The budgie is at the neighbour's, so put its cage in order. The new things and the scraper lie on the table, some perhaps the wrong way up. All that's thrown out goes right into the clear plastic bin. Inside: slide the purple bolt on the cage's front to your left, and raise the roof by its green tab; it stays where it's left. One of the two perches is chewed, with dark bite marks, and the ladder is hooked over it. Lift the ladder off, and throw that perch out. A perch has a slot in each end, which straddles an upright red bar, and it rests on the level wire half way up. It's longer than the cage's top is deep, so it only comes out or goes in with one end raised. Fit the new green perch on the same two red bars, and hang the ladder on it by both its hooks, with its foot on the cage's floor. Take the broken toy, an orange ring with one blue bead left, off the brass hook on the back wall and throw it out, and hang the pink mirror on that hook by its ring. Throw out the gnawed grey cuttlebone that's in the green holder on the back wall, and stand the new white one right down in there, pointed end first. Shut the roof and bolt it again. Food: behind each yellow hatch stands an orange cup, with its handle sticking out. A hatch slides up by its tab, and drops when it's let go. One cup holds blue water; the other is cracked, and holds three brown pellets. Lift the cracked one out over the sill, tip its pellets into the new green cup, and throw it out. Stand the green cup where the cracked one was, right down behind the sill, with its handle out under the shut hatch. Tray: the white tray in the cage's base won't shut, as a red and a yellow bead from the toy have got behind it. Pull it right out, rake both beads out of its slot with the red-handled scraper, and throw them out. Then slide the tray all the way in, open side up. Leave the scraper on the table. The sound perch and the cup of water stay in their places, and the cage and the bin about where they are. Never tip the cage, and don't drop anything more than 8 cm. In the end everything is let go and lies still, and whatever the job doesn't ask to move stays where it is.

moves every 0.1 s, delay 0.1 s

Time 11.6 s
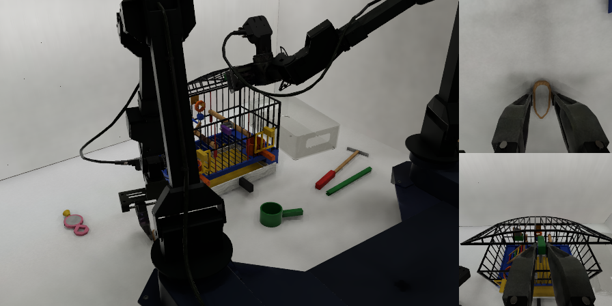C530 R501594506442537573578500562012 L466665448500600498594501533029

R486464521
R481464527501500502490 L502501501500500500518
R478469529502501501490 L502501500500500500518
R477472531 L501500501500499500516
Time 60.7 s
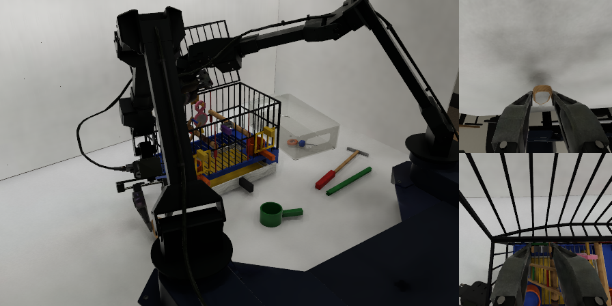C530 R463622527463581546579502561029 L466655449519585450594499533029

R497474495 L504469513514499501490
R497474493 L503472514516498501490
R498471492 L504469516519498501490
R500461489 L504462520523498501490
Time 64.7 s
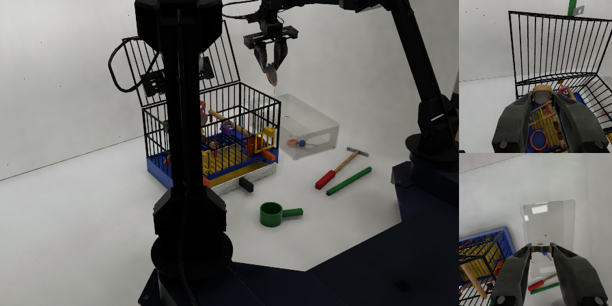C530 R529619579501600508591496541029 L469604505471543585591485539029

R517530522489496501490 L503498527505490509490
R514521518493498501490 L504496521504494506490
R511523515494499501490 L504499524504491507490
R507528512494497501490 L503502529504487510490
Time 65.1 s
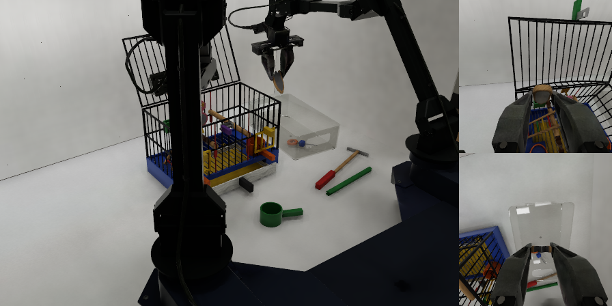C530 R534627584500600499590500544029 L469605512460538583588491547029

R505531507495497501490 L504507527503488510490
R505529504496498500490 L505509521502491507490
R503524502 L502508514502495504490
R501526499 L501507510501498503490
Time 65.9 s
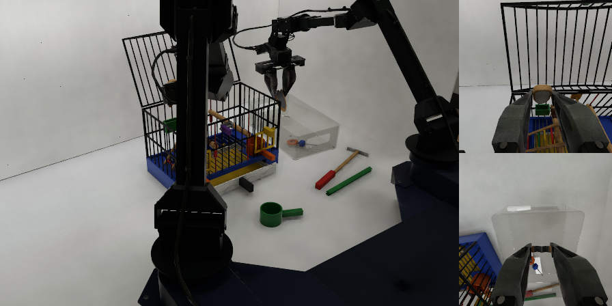C530 R537643586500600493589503546029 L469615520444533576581501559029

R497527503 L498503507
R498517501 L499503507
R499510500 L498506507
R499506500 L500505507
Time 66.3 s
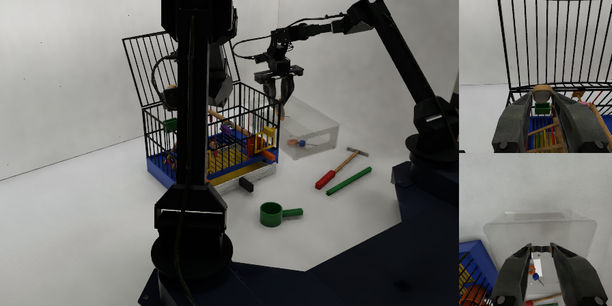C530 R536650587499600494589503546029 L468619521444533576581501559029

R499505500500500500516 L499504506
R500503501500500500516 L499502506
R499502500500500500514 L500501506
L500502506
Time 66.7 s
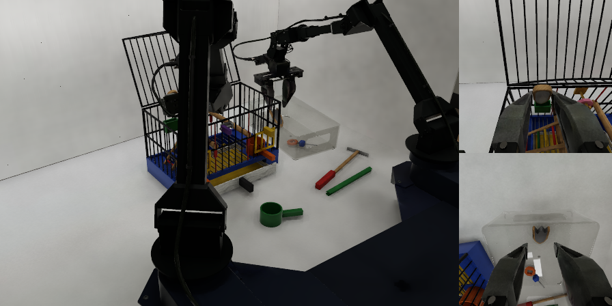C530 R536651587500600494589503546043 L468623521444533576581501559029

L500503506
L499500506
L500497506
L499495505
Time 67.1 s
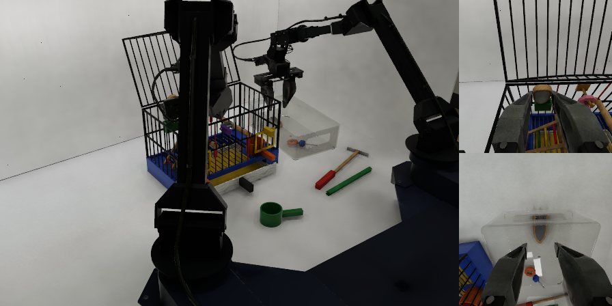C530 R536651587500600493589503546044 L468625521444533576581502559029

L500494505
L500493506
L501492506
L501495504
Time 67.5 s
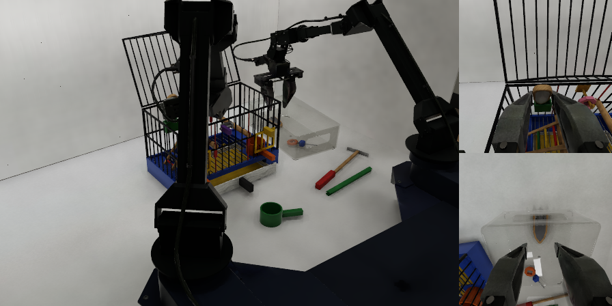C530 R536651587499600493589503546044 L467624522444532576581501559029

L501496503
L501498501
hold
hold
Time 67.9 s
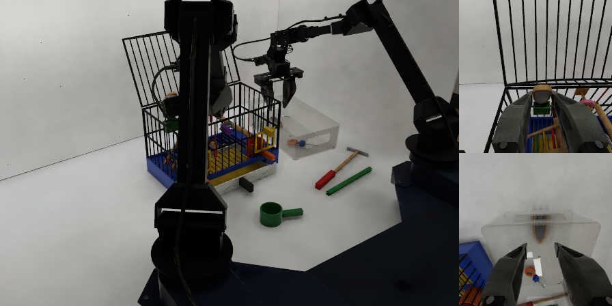C530 R536651587499600493589503546044 L467623523444531577581500559029

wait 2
L501505498500500499490
L501512496500500498490
L500512495
L500512495
L502505495
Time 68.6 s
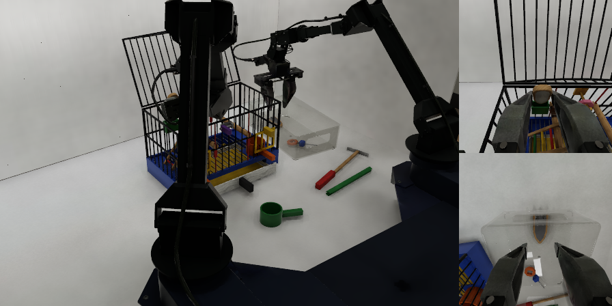C530 R536651587499600493589503546044 L468624523445531577581497559029

L502501495499500500490
L503500494
L503501493
L501499497497500498490
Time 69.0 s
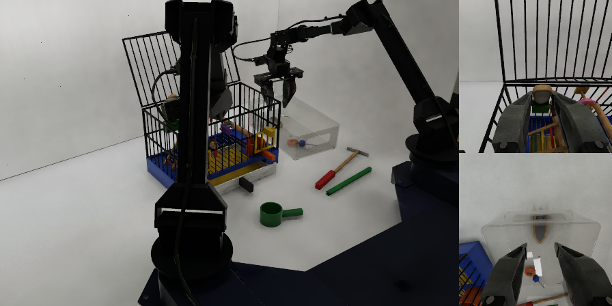C530 R536651587499600493589503546044 L468625523444531577581497559029

L499497501496500496490
L498497504493500494490
L496499505491500493490
L496503504492500493490
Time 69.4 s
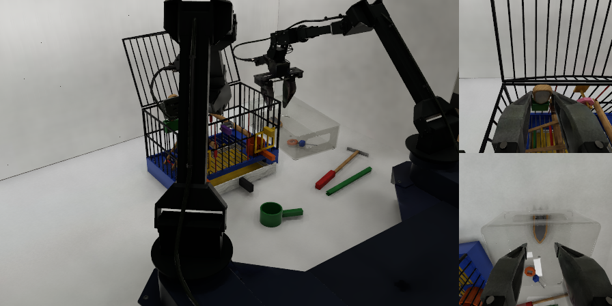C530 R536651587499600493589503546044 L468625523447540574581498559029

L496504502493500494490
L497504502494500495490
L498505503494500495490
L499504502495499496490
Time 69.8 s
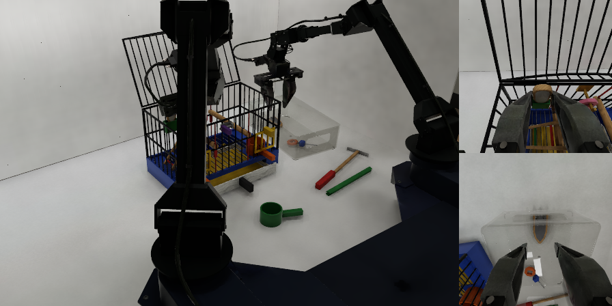C530 R536651587499600493589503546044 L467627524449550571581498559029

L499504501497499497490
L499503500
hold
L498502500
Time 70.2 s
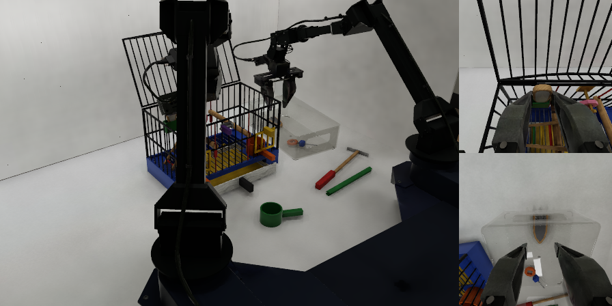C530 R536651587499600494589503546044 L467627524450552569580497560029

L499502499
hold
hold
hold
hold
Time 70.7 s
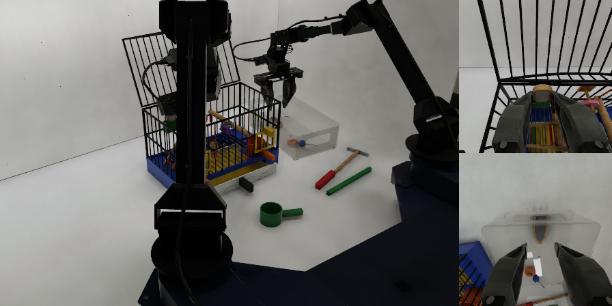C530 R536651587499600494589503546044 L467628524450553569580497560029

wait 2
L499503500500501499490
L499506499500501497490
L496508498500500496490
L497509497499500495490
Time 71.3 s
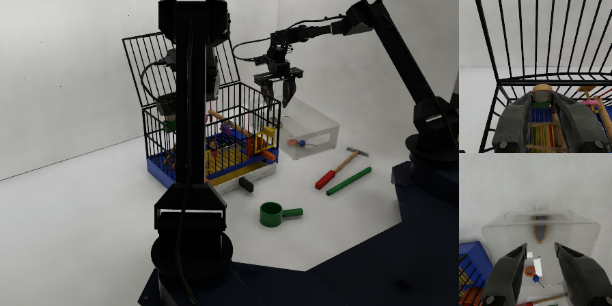C530 R536651587499600494589503546044 L467628525452553570581496559029

L497508496499500497490
L498506496
L497506496
L497505496
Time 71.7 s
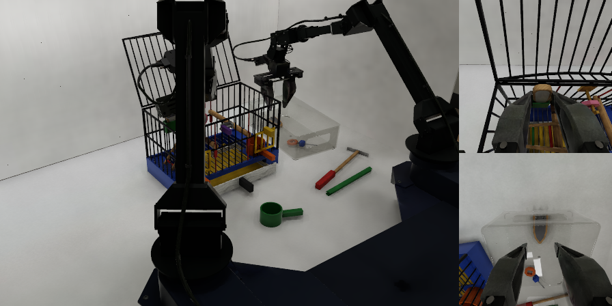C530 R536651587499600494589503546044 L467629525454554570581493558029

L497505496
L497503496
L498504496
L499502497
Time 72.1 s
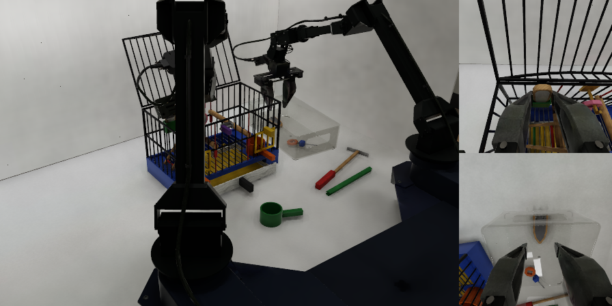C530 R536651587499600494589503546044 L466630524454555570581493559029

L501501499500500500514
L501502499500500500514
L501501499500500500512
hold
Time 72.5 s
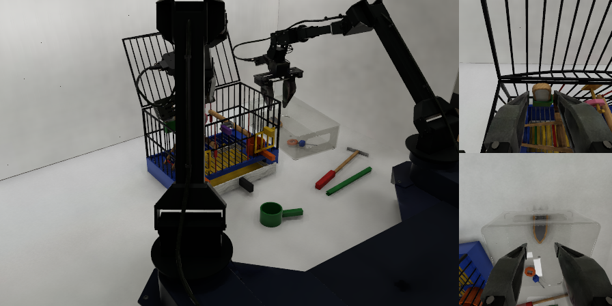C530 R536651587499600494589503546044 L466630524454555569581493559041

hold
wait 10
L507488493
L513476486501500500500
L514470487
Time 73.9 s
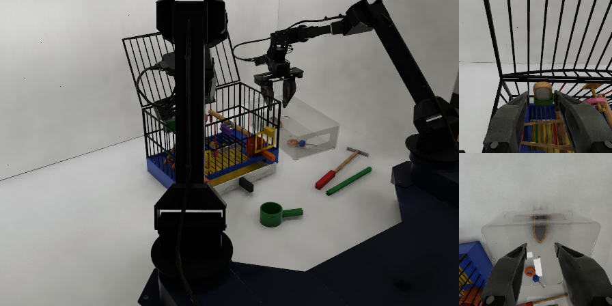C530 R536651587499600493589503546044 L466629522453555569580494559042

L511472489
L505475492502501499500
L503474494
L501478497503504499500
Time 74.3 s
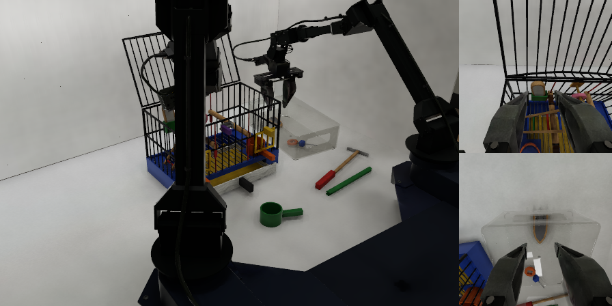C530 R536651587499600493589503546044 L470620519454554570581493559042

L500483499503506499500
L499488500504507499500
L496491500504507499500
L499494500503509499500
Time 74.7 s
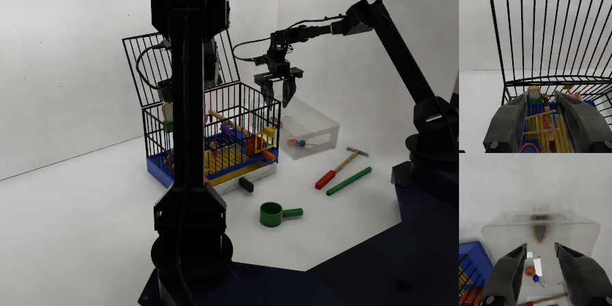C530 R536651587499600494589503546044 L471615519460552576585490552042

L499497499502511499500
L499498499501512498500
L498498500500512498500
L498495503499512498495
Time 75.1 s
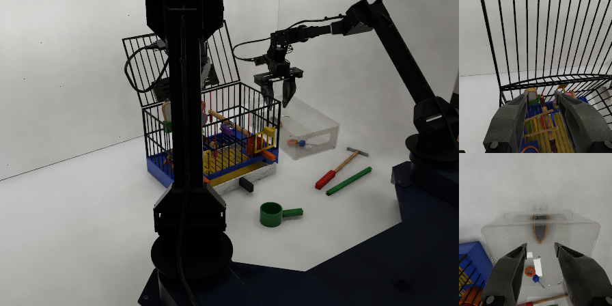C530 R536651587499600494589503546044 L471614519471550581590486541042

L498493504499511498495
L498491505498511498495
L499490505497510498500
L499495504494509498500
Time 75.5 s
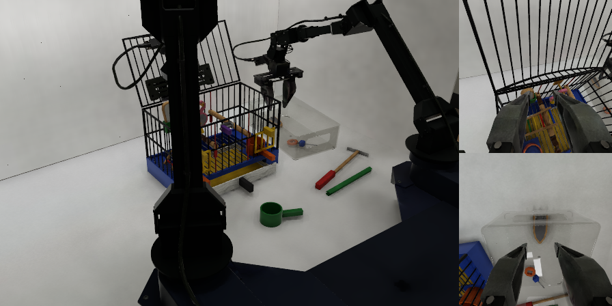C530 R536651587499600494589503546044 L472615519484554583594483529036

L500499504492507498500
L501498504490505499500
L502499503487505502500
L503497503484504506495
